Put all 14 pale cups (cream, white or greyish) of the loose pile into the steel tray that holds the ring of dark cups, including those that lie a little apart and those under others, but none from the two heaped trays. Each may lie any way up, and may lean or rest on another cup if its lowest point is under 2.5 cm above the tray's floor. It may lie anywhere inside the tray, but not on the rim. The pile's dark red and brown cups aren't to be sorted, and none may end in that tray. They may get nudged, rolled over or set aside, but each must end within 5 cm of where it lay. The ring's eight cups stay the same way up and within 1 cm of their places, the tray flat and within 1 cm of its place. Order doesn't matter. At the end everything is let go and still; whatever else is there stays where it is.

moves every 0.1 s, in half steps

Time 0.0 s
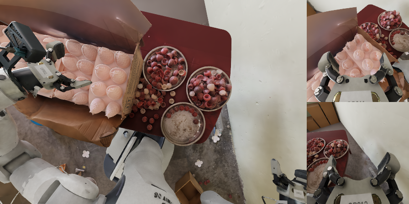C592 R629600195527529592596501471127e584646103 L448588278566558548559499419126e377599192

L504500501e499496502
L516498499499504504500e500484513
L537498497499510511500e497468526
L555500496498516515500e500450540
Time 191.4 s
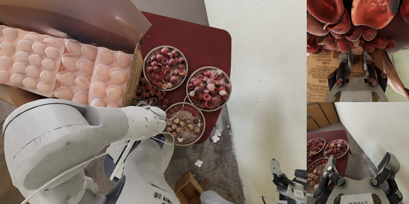C592 R629600195527529592596501471126e584646103 L476665243458587525456505410030e462542233

L511470495
L515470495
L513476496
L511474497
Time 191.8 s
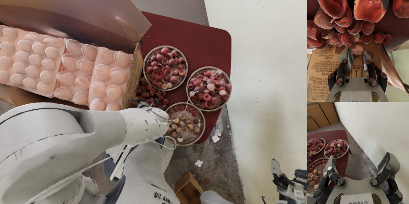C592 R629600195527529592596501471126e584646103 L478660242458587526456505410030e461539231

L511472495
L513468496
L513468496
L510478497
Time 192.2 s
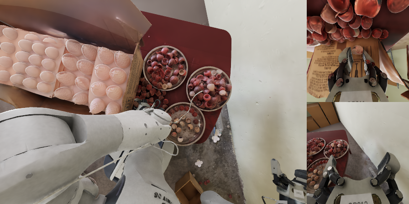C592 R629600195527529592596501471126e584646103 L479655242458587526456505410030e460536230

L506490498
L504496499
L504496499
L504496499
hold
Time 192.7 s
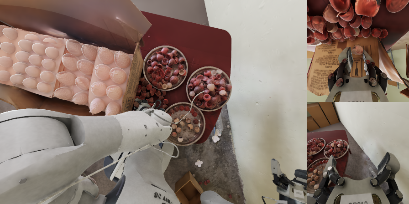C592 R629600195527529592596501471126e584646103 L480654241458587526456505410030e460535229

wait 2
L511500495499500498500
L522498489499500496500
L527498486500500494500
L525500486500500494500
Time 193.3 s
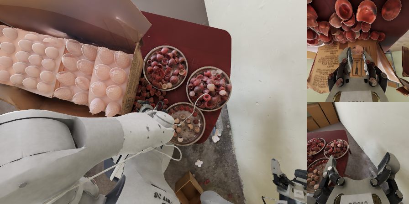C592 R629600195527529592596501471126e584646103 L484653239461589525457506410030e461535229

L524500484498500494500
L524500484498500494500
L527500486498500494500
L525500486498500494500
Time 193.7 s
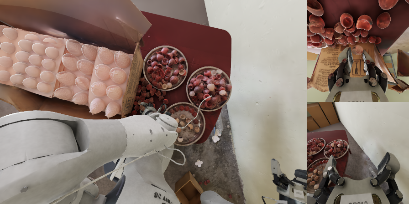C592 R629600195527529592596501471126e584646103 L488653236464590524457507410030e462535229

L526502488500500494500
L527502486500500494500
L526502484498500494500
L525500486498500494500
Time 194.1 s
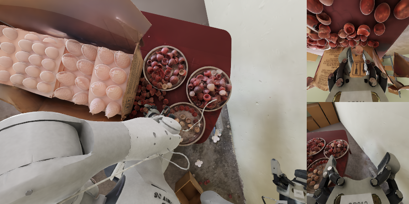C592 R629600195527529592596501471126e584646103 L493653233468592523458508410030e463535228

L525502486498500494500
L527502486498500494500
L526502484498500494500
L525502486500500494500
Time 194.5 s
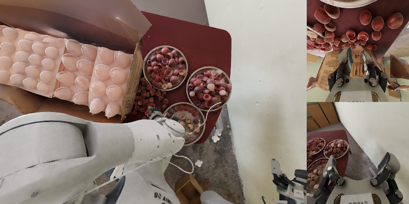C592 R629600195527529592596501471126e584646103 L498653231472593522458509410030e465536228

L525502486498500494500
L526502484498500494500
L526502484498500494500
L525502486498500494500
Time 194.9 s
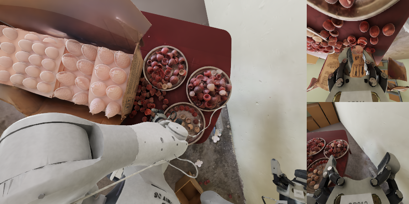C592 R629600195527529592596501471126e584646103 L503653228475595521459509409030e466536227

L525502486498500494500
L527502486500500494500
L526502484500500494500
L523502485
